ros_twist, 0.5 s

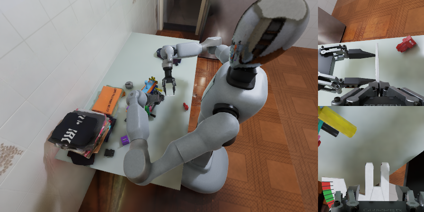R 318 -123 203, -36 67 -65, -82 -56 -11, 58. L 341 -65 232, -25 -73 -63, -38 67 -63, 4. Camera 134 540 1041, 21 -53 -82, -93 -38 0

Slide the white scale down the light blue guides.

right_twist: {linear: {x: 0.031, y: -0.058, z: 0.060}, angular: {x: 0.00, y: 0.00, z: -0.01}}
right_gripper: {position: 0.059}
left_twist: {linear: {x: 0.000, y: -0.001, z: 0.001}, angular: {x: -0.01, y: 0.00, z: 0.00}}
left_gripper: {position: 0.000}
